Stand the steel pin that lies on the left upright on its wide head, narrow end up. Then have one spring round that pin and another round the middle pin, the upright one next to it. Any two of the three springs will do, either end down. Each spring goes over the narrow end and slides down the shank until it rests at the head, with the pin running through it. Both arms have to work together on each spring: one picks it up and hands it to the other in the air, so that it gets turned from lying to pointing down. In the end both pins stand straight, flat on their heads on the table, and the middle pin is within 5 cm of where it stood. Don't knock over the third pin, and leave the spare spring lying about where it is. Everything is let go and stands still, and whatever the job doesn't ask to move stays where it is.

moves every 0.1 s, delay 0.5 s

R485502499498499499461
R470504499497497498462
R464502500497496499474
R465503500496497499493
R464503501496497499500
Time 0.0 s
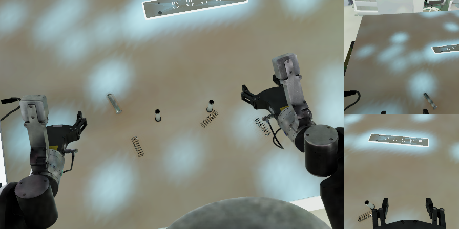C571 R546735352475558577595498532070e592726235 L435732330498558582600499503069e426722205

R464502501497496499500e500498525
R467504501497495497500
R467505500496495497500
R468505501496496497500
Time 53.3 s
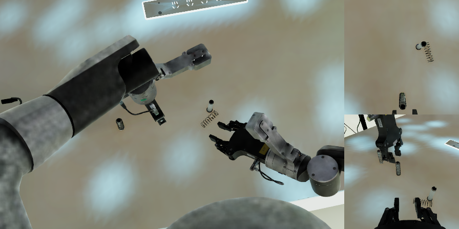C571 R524745326425543551556500583030e631670267 L485746339515598509550500413029e429646280

R499498500 L480489496503496495500
R499498500 L474488494505496492500
L467487495505495492500
L477492495503496495500
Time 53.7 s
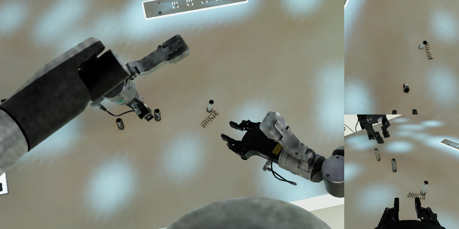C571 R528744326425543551557500582030e633667263 L476736338524595518556502417029e415642272

L482496496502497496500
L482499496502498497500
L481500496502498497500
L486500497501498497500
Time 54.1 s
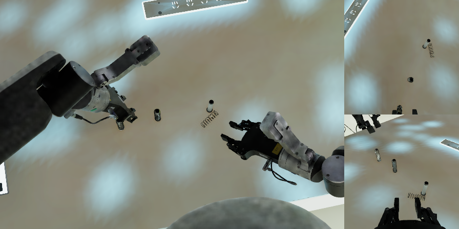C571 R527744326425543551556500583030e633667263 L467731335532591526560501420029e403642262

L488500498
L491500498501499499500
L493499498
L492500498501499499500
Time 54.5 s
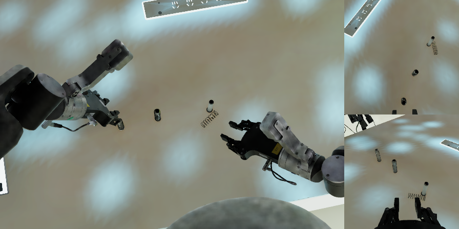C571 R527744326425542551556500583030e633667263 L460730333536589530563501422029e397642254

L493500499
L493500498501499499500
L495499499
L497500500
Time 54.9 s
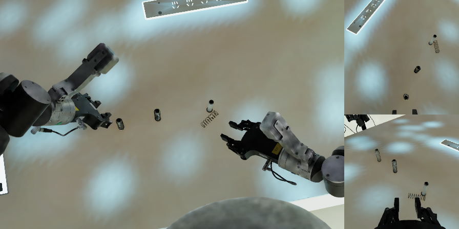C571 R527744326425542551556500583030e633667263 L456730332537588531565500424029e394643250

hold
hold
hold
hold
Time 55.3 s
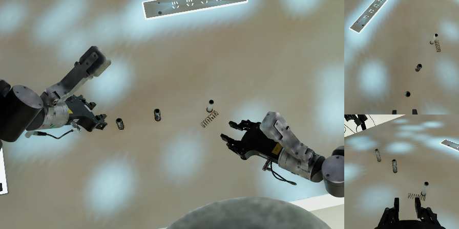C571 R527744326425542551556500583030e633667263 L453730332537587533566500425029e392644248

hold
hold
hold
hold
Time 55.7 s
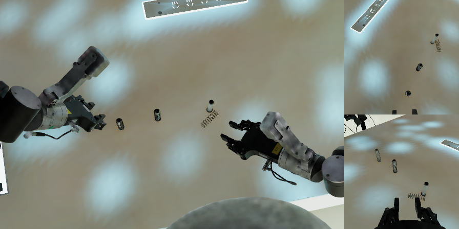C571 R527744326425542551556500583030e633667263 L453730332537587533566500425029e392644247

hold
hold
hold
hold
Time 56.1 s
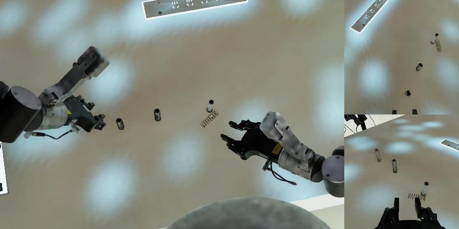C571 R527744326425542551556500583030e633667263 L453730332537587533566500424029e392644247

hold
hold
hold
hold
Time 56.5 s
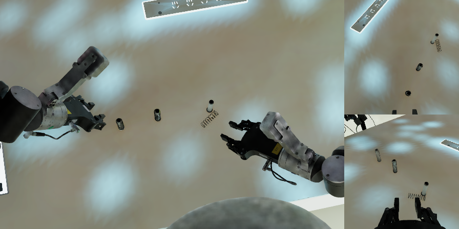C571 R527744326425542551556500583030e633667263 L453730332537587533566500424029e392644247

done
